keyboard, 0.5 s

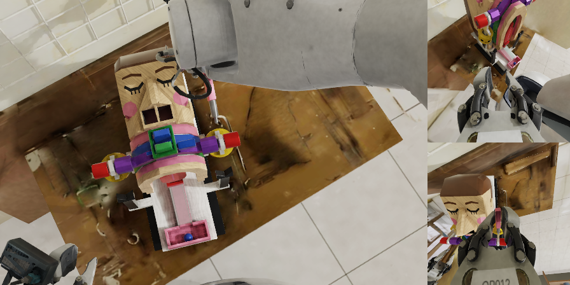R -12 807 339, -7 97 24, 98 2 21, 11. L -190 853 51, 47 48 74, 88 -14 -46, 27. Camera 1114, 0 97 26, 100 0 0

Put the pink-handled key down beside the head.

R> a5 r33 s57 k2 q8 j6 x11 L> d14 r24 w7 k9 q3 l7 x1
